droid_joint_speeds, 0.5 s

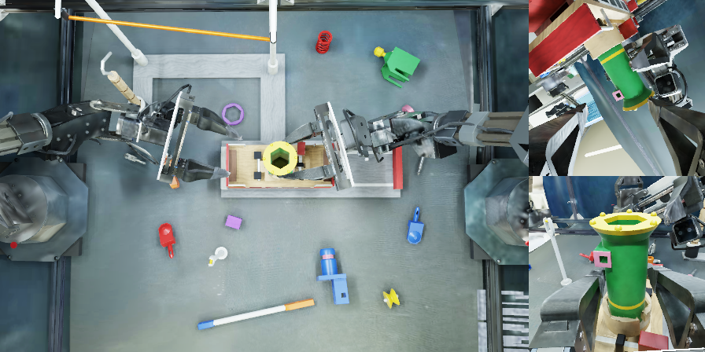R joints -31 22 44 -48 -74 17, 83 -11 127, -28 96 0, 96 28 -1, 40. L joints 37 2 54 -116 55 -4, 93 75 150, -22 -94 -26, 83 -32 46, 58. Camera -3 4 857, 8 2 -100, 1 -100 -2

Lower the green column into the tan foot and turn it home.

[0.01, 0.04, 0.01, 0.04, -0.03, -0.05, 1.00, 0.00, 0.00, 0.00, 0.00, 0.00, 0.00, 0.00]
